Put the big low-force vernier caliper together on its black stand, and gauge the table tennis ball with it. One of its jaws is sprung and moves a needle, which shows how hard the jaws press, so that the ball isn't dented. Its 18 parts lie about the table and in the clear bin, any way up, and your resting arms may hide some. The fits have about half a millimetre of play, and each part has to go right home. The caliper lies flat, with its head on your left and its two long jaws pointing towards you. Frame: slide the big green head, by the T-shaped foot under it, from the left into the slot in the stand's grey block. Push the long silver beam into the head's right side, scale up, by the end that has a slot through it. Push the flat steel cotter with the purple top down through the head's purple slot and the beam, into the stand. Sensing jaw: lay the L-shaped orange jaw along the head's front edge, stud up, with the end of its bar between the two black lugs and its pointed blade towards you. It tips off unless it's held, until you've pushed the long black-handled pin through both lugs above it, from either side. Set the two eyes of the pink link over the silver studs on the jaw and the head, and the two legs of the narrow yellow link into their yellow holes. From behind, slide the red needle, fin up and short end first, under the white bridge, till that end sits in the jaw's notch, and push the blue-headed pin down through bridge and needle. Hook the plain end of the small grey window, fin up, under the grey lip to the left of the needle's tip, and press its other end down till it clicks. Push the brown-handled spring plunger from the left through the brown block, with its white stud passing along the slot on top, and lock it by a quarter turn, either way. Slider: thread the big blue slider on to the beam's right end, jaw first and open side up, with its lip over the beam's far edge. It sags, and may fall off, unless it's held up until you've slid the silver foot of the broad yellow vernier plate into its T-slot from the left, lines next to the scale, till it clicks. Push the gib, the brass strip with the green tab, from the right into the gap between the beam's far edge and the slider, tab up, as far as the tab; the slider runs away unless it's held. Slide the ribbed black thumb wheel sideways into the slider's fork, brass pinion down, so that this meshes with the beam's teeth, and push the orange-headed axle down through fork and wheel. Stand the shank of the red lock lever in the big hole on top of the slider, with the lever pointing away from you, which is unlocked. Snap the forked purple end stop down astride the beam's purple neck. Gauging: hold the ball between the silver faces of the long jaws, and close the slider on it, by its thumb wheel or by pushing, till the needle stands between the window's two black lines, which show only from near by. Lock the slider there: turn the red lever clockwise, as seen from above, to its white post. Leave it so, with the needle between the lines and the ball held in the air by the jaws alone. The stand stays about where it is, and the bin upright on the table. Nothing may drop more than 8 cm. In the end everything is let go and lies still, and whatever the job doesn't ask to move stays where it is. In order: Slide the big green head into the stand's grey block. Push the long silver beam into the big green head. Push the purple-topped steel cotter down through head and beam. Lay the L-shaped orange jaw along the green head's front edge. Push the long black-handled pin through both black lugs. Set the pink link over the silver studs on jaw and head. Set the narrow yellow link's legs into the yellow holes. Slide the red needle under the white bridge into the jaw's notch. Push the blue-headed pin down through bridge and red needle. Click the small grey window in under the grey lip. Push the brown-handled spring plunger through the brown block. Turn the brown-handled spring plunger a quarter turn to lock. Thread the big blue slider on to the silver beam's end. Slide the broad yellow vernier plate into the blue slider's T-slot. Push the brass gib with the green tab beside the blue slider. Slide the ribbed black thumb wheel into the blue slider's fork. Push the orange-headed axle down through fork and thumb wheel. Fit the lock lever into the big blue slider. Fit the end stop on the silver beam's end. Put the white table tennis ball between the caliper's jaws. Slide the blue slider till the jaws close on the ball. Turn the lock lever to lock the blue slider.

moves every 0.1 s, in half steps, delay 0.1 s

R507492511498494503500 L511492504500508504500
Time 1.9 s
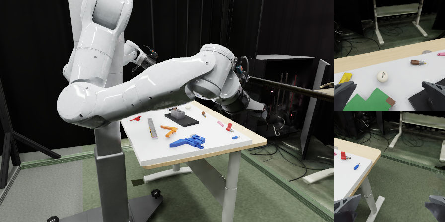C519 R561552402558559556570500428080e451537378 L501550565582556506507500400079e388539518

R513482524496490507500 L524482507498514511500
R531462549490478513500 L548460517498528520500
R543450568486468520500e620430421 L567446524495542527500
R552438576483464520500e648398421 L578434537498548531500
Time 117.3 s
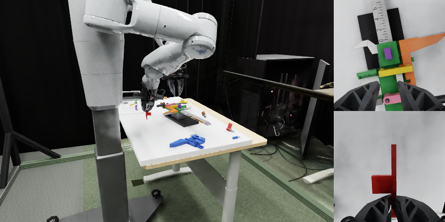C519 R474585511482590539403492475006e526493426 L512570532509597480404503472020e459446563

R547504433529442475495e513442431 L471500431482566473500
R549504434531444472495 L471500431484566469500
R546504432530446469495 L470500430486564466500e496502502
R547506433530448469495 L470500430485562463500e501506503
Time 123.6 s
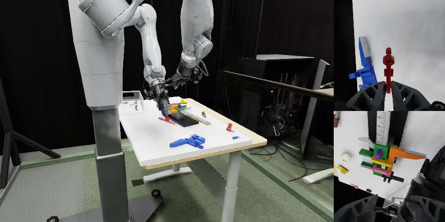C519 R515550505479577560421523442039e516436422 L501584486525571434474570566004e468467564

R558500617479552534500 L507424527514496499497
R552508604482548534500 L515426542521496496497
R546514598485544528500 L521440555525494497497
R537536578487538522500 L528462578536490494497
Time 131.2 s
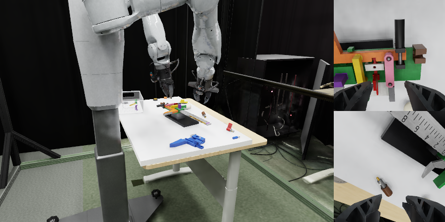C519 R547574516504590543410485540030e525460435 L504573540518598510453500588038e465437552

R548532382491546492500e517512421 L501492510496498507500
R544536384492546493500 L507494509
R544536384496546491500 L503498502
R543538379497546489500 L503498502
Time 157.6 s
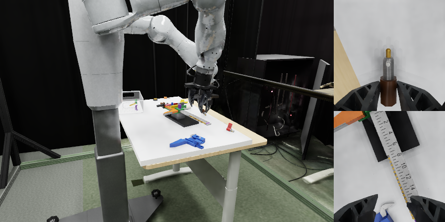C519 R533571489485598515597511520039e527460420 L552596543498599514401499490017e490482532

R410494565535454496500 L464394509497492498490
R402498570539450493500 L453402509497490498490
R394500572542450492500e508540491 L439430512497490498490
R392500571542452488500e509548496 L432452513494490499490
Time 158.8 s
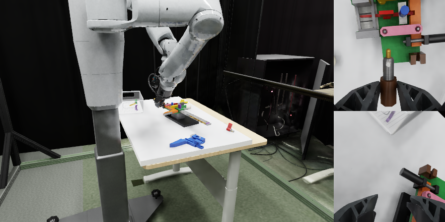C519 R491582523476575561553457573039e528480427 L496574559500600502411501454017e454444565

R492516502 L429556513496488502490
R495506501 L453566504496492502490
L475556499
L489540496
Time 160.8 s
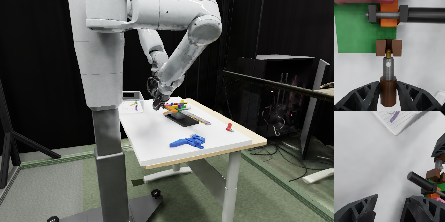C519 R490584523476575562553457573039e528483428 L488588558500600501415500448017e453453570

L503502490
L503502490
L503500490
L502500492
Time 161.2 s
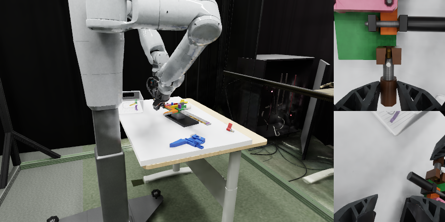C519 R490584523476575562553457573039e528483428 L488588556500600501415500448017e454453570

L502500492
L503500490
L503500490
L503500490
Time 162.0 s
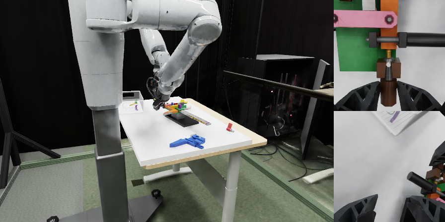C519 R490584523476575562553457573039e528483428 L490588553500600501415500448017e455454569

L502500492
L501500494
hold
hold
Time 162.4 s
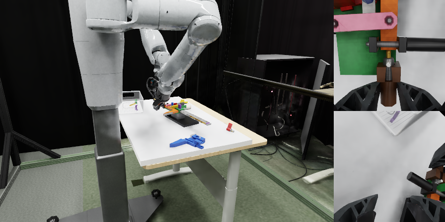C519 R490584523476575562553457573039e528483428 L491588552500600501415500448017e456454569

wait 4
L499498497
L499498495
hold
hold
hold
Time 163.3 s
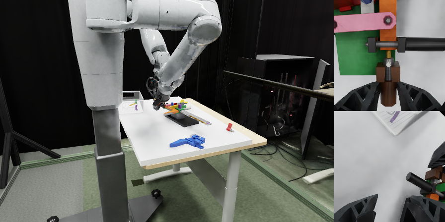C519 R490584523476575562553457573039e528483428 L491588552499600501415500448017e455454569

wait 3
L501500498509500485490
L503500499519500469490
L498498496519500465490
L499498497519500465490
L498500496521500466490
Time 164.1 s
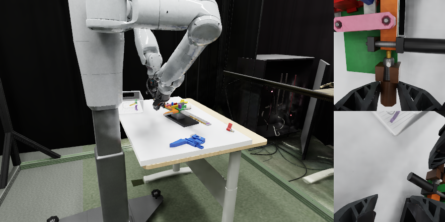C519 R490584523476575562553457573039e528483428 L491588552521597515417525450018e451457572

L498502496521500466490
L498502496521500466490
L498502496521500466490
L498502496521500466490
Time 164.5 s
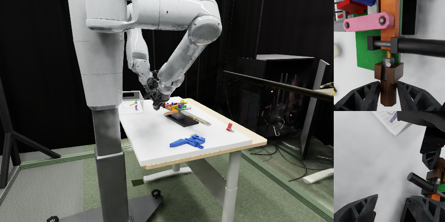C519 R490584523476575562553457573039e528483428 L492588553548582532430557457018e448470576

L498502496521502466490
L499502497511502481490
hold
hold
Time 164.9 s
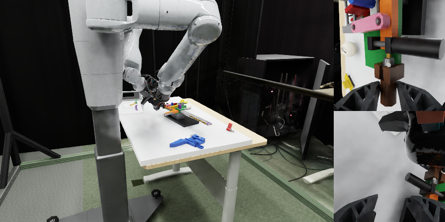C519 R490584523476575562553457573039e528483428 L491588552559571538439570463018e447480577

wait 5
L503500502501500498514
L503500502501500498513
L501500503501500498510
L500500504
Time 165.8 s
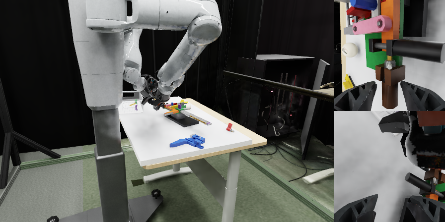C519 R490584523476575562553457573039e528483428 L492587552559571538439571463028e447480577

L498502503
L500502504
L499502506
L497502505488500521505
L496504502476500539505
L507490509476500539500
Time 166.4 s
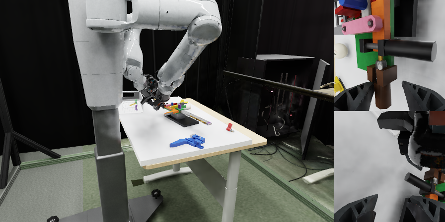C519 R490584523476575562553457573039e528483428 L490589551551580532432560458032e447475576

L508490510476500539500
L508492514475500541500
L508492514477500542500
L507494516478500540500
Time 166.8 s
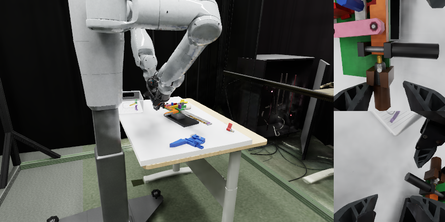C519 R490584523476575562553457573039e528483428 L490589550521597513417525450034e450458573

L510496515476500539500
L510498515488498523492
L511500516500498504492
L499504506502500501469
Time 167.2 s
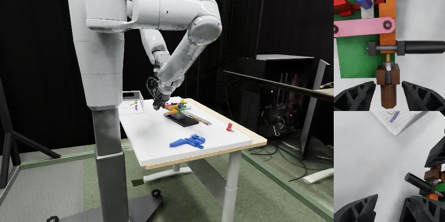C519 R490584523476575562553457573039e528483428 L491588551499600499414499448029e456453569

L499502506503500499473
L499502506502500501483
L499502506500500500483
L499502506500500500483
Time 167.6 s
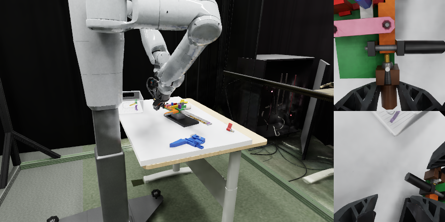C519 R490584523476575562553457573039e528483428 L491588550499600500414499449018e456454569

L499502506
L499500506
L499500506
L499502506
L498502508
L498502508
L499500506
L499500506
L498502508
L498502508
L499502506
L499500506
L499500506
L499502506
L498502508
L498502508
L499500506
L499500506
L498502508
L499502506
L499502506
L498500508
L498500508
L499502506
L499502506
L500502507511498486490
L500500507520498470490
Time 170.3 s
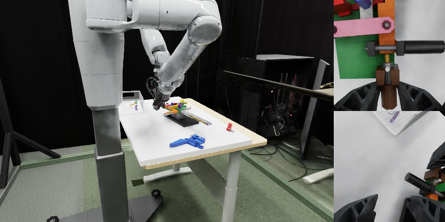C519 R490584523476575562553457573039e528483428 L491588551502600501414502449018e455454569

L496500502523500465490
L496500502522500467490
L493500503521500466490
L493502503521500466490
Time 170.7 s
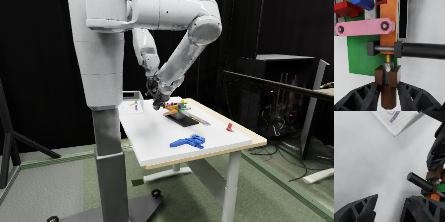C519 R490584523476575562553457573039e528483428 L492588552531593519420536452017e450460574

L492504502522498467490
L492504502522498467490
L493504500521500468490
L493504500521500468490
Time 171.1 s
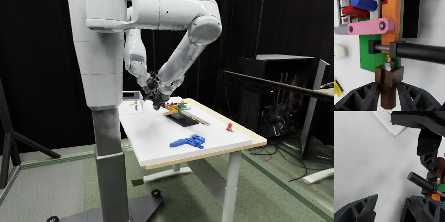C519 R490584523476575562553457573039e528483428 L492587552551580532432560459017e447471577

L495504501513500482490
L495506501
L500502504
L499502506
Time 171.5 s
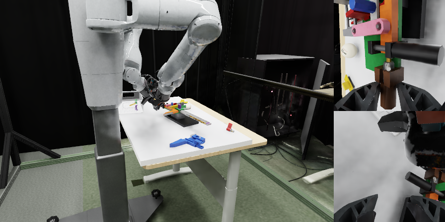C519 R490584523476575562553457573039e528483428 L492588551559571537439570463017e447480577

L499500506
L499500506
L499502506
L499502506
L499500506
L499500506
L499502506
L500502504
L500500504
L499500506
L499502506
L499502506
L500500504
L500500504
L499502506
L499502506
L500500504
L500500504
L499502506
L499502506
L500500504
L500500504500498500514
L499502506500498500506
L500502504
L497500505
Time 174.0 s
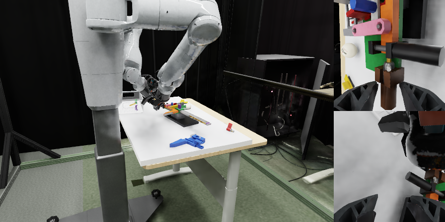C519 R490584523476575562553457573039e528483428 L492587551559571538439570463024e447480577

L497500505
L497502505
L499502506
L499502506503500499511
L499502506503500499511
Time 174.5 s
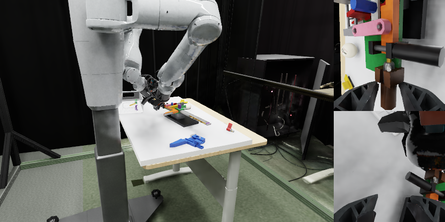C519 R490584523476575562553457573039e528483428 L492587551559571538439570463025e447480577

L497502505502500501506
L500500504
L500500504
L500500504
L497502505489500519500
L496502507477500538500
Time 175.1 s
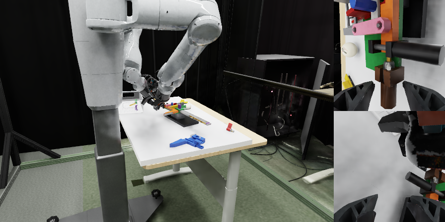C519 R490584523476575562553457573039e528483428 L491588551556574536437567461033e447478577

L506490513476500539500
L506490513475500541500
L508492514475500541500
L510492515476500539500
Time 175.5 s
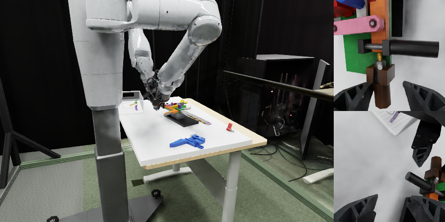C519 R490584523476575562553457573039e528483428 L489589551529594518420534451033e448461574

L510494515478500540500
L510496515477500542500
L511498513488500523500
L512500514
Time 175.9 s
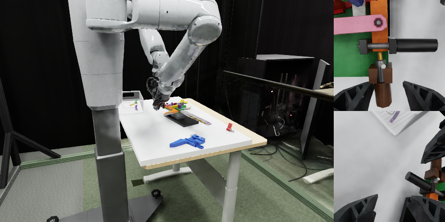C519 R490584523476575562553457573039e528483428 L490588551499600500414500449033e455453569

L498502503
L500502504
L500502504
L500502504
L500502504
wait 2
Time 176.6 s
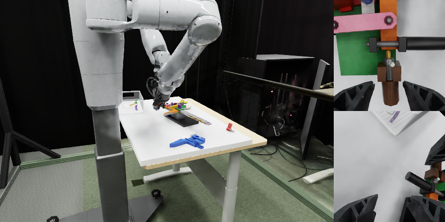C519 R490584523476575562553457573039e528483428 L490588552499600500414499449033e456453568

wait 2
L497500501495500509500
L497500501488498516500
L502500504481498528500
L501500503475498538500
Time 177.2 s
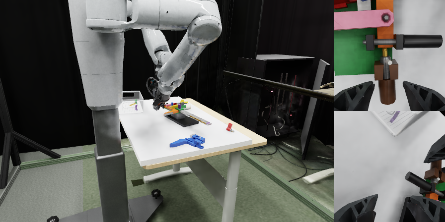C519 R490584523476575562553457573039e528483428 L489588552488599493415486449033e459455567

L505500508477496538500
L505502508478496536500
L506504506485498526500
L506506506492498514500
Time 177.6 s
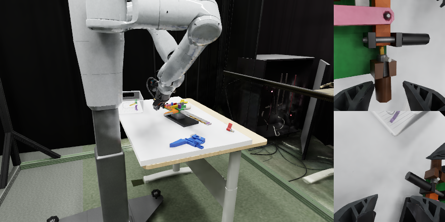C519 R490584523476575562553457573039e528483428 L488587552462589476424455452033e469463563

L502504501496500507493
L502502501499500502493
L503500499498500499469
L503500499498500499472
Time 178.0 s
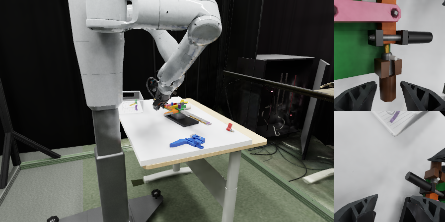C519 R490584523476575562553457573039e528483428 L488588552458587474427450454023e471467561

L501500498500500500483
L501500498500498500483
L501500498500498500483
hold
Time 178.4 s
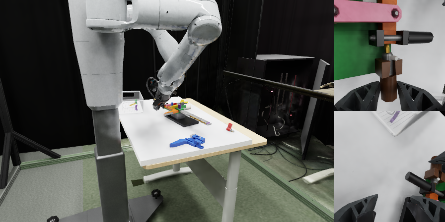C519 R490584523476575562553457573039e528483428 L488588552457587473427450454018e471466562

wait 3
L502500501511500481490
L502502501523500462490
L500496500527502455490
L500496500527502455490
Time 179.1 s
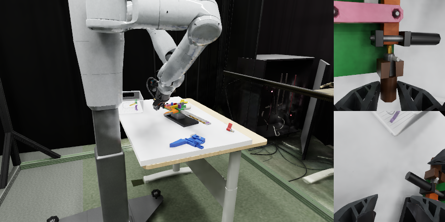C519 R490584523476575562553457573039e528483428 L489589553474595483420469448017e465460565

L498496499526502457490
L497496498526500457490
L497496498527500458490
L497496498527502458490
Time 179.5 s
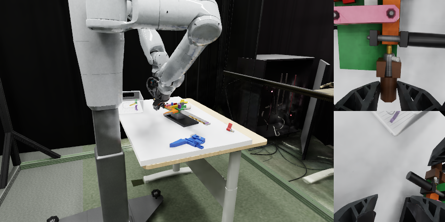C519 R490584523476575562553457573039e528483428 L490589553507600504416508446017e453455571

L497498498525502459490
L494500494525500459490
L492500493526500460490
L492502493526500460490e499580513
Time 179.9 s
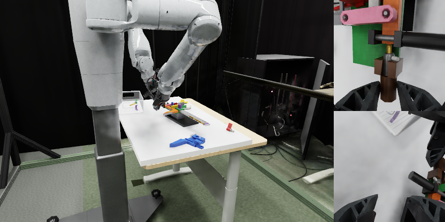C519 R490584523476575562553457573039e528483428 L491588554538589525425545451017e446463576

L492502493525500459490e505592508
L495504492525502459490
L497504493513502478490
L496506495
